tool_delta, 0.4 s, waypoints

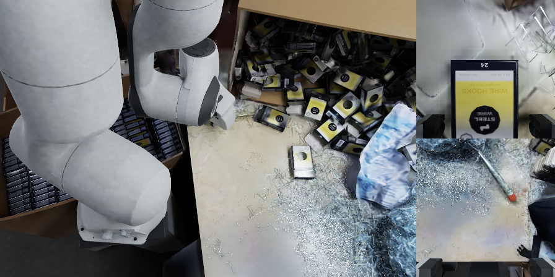R 194 458 -173, -4 100 -1, 14 -1 -99, 78. L -20 732 405, 0 100 0, 80 0 -60, 78. Camera 749, 0 91 41, 100 0 0

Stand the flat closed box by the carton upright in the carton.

L500494468495498492500
